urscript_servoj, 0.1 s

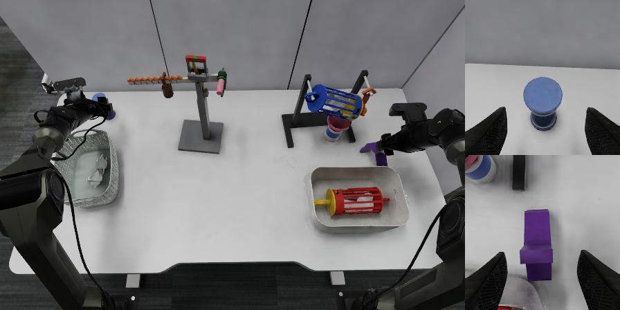R joints -21 104 -76 12 48 -37, 401 -418 128, 35 5 -94, 14 -99 0, 57. L joints 16 121 -84 -53 12 62, 559 417 121, 76 4 -65, 5 -100 0, 63. Camera -1 11 857, 46 0 -89, -1 -100 0
servoj([-0.3690, 1.8211, -1.3187, 0.2127, 0.8401, -0.6378]) # right
rq_move(108) # right
servoj([0.2730, 2.1049, -1.4636, -0.9205, 0.2179, 1.0858]) # left
rq_move(94) # left

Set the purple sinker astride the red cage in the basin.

servoj([-0.3637, 1.8382, -1.2842, 0.2279, 0.7887, -0.6627]) # right
rq_move(91) # left
